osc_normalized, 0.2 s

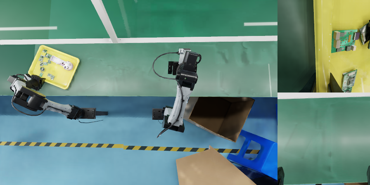R 269 -355 302, 48 -1 -88, -1 -100 1, 98. L 242 600 17, 42 -14 -90, 85 -30 44, 13. Camera 4 -188 1258, 12 6 -99, 1 -100 -6

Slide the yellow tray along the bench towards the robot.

[0.000, 0.000, 0.000, 0.000, 0.000, 0.000, -1.00, 0.001, -0.002, 0.008, -0.003, -0.004, -0.004, 1.00]
